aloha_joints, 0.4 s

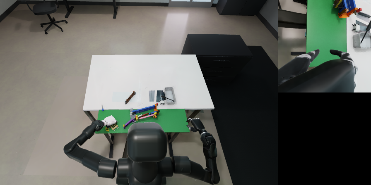R joints 11 -49 -32 -33 -15 5 45, 314 -376 171, 38 42 -82, 91 -2 41, 23, tips 2 91 166, 2 134 185, -10 96 122, -27 101 119, -48 106 117. L joints -35 63 -51 -8 30 -13 -22, 389 251 8, 0 0 -100, 61 -79 0, 59, tips -5 89 166, -4 163 173, 7 110 114, 24 113 115, 42 111 114. Camera -88 40 1249, 56 -3 -83, -4 -100 1
[-0.611, 1.092, -0.887, -0.133, 0.529, -0.224, -0.391, 0.63, -0.005, 0.089, 0.166, -0.004, 0.163, 0.173, 0.007, 0.110, 0.114, 0.024, 0.113, 0.115, 0.042, 0.111, 0.114, 0.189, -0.856, -0.564, -0.576, -0.259, 0.081, 0.783, 0.25, 0.002, 0.091, 0.166, 0.002, 0.134, 0.185, -0.010, 0.096, 0.122, -0.027, 0.101, 0.119, -0.048, 0.106, 0.117]

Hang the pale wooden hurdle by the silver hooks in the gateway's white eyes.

[-0.611, 1.093, -0.888, -0.134, 0.529, -0.220, -0.390, 0.06, -0.005, 0.092, 0.166, -0.004, 0.160, 0.173, 0.007, 0.110, 0.114, 0.024, 0.113, 0.115, 0.042, 0.111, 0.114, 0.189, -0.856, -0.564, -0.576, -0.259, 0.081, 0.783, 0.29, 0.002, 0.091, 0.166, 0.002, 0.134, 0.185, -0.010, 0.096, 0.122, -0.027, 0.101, 0.119, -0.048, 0.106, 0.117]
